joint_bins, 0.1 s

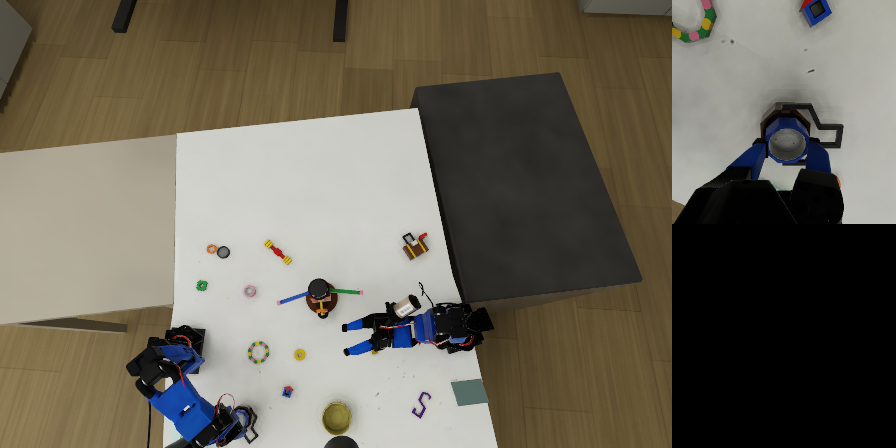R joints 14 14 76 -90 63, 1 -61 109, 3 100 2, 86 -2 -50, 46. L joints 45 -4 24 69 1, -149 189 51, -1 0 -100, -81 -59 1, 35. Camera -25 -43 894, 33 -1 -94, -8 -100 -1

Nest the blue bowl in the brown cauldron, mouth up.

128 128 128 128 128 106 129 127 131 126 130 57
